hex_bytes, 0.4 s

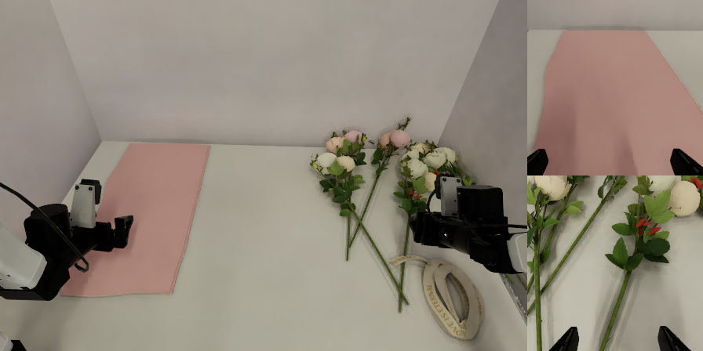R 379 599 517, -6 62 78, 100 10 0, 61. L -347 613 535, 17 37 91, 99 -5 -16, 93. Camera 691, 1 66 75, 100 -1 0

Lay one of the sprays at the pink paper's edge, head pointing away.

76762381E99369E7879BD800800800800800800000
